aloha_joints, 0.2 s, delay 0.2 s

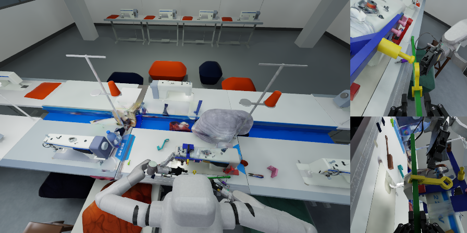R joints -55 74 -10 -121 -52 -15 -38, 223 -142 139, 55 83 -11, 25 -4 97, 10. L joints -31 64 58 -120 -72 22 -35, 257 -4 189, -5 -96 -27, -87 -9 48, 26. Camera -42 72 1210, 64 0 -77, -1 -100 -1
[-0.536, 1.122, 1.014, -2.098, -1.260, 0.384, -0.614, 0.38, -0.958, 1.296, -0.176, -2.105, -0.915, -0.267, -0.665, 0.14]

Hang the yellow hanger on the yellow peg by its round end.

[-0.552, 1.099, 1.017, -2.098, -1.266, 0.421, -0.615, 0.39, -0.958, 1.296, -0.176, -2.105, -0.915, -0.267, -0.665, 0.00]
